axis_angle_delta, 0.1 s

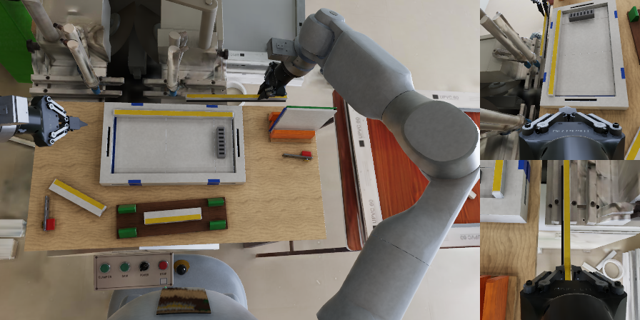R 589 -192 162, -1 25 -97, 100 6 0, 12. L 422 217 310, 29 -47 -84, -96 -12 -27, 0. Camera 142 9 1068, 27 -15 -95, 0 -99 16

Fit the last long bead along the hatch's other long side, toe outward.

right position: -0.2 -0.1 2.9; rotation: 0.06 0.99 -0.14 0.2; gripper: 0.0
left position: 0.1 0.3 0.1; rotation: -0.29 -0.14 0.95 0.3
